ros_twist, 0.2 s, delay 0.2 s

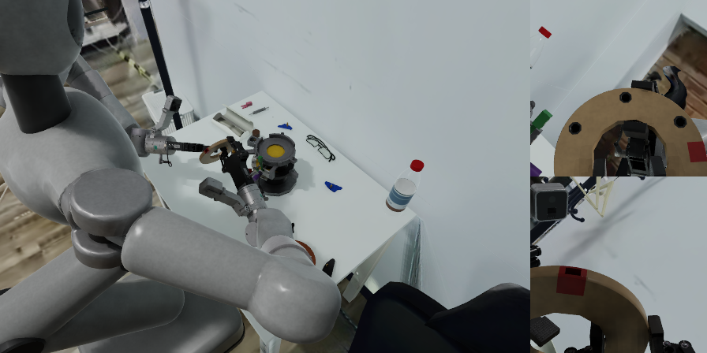R 329 -22 243, 23 93 28, 52 -36 78, 30. L 299 32 207, 50 -83 24, -70 -22 68, 30. Camera 21 -565 878, 39 49 -78, 78 -63 0

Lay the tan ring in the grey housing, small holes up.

right_twist: {linear: {x: 0.000, y: 0.000, z: 0.000}, angular: {x: 0.00, y: 0.00, z: 0.00}}
right_gripper: {position: 0.000}
left_twist: {linear: {x: 0.011, y: -0.020, z: 0.006}, angular: {x: 0.00, y: 0.00, z: 0.00}}
left_gripper: {position: 0.030}
